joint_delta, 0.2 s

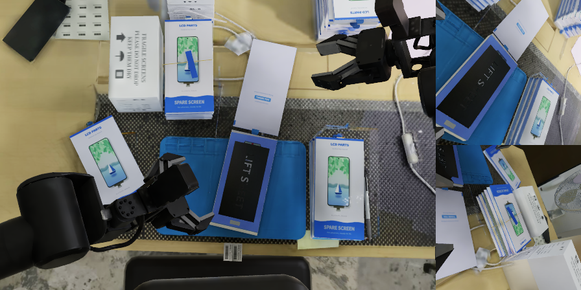R joints -26 -32 14 -85 -6 34 84, 479 -190 148, 4 85 -52, 93 -22 -30, 65. L joints -17 57 -56 -140 46 48 10, 264 30 90, 33 -63 -71, -89 -46 0, 107. Camera 149 -2 1013, 20 0 -98, -1 -100 0

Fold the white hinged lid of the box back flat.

done
